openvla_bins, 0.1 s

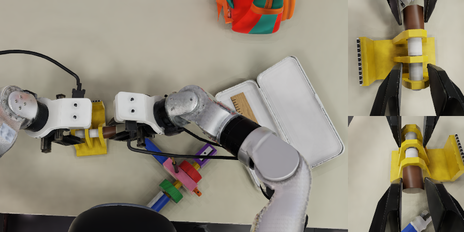R -106 27 897, -84 25 48, -9 -94 33, 21. L -168 31 890, 50 27 82, 1 95 -31, 24. Camera 913, 0 -28 -96

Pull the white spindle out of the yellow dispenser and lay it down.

130 128 128 128 128 128 0 128 127 128 128 127 127 0
